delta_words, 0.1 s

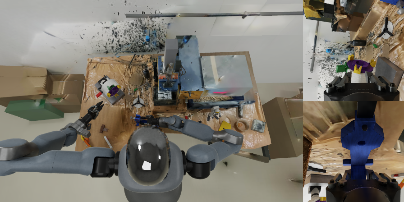R -108 1253 325, -85 49 19, -22 0 -98, 34. L -346 1080 397, 49 31 81, -8 94 -32, 33. Camera 1283, -1 93 36, 100 1 0

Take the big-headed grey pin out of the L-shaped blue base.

R right 0 tipaway 0 close 16 L right 15 down 3 near 5 tipnear 5 tipleft 1 open 1
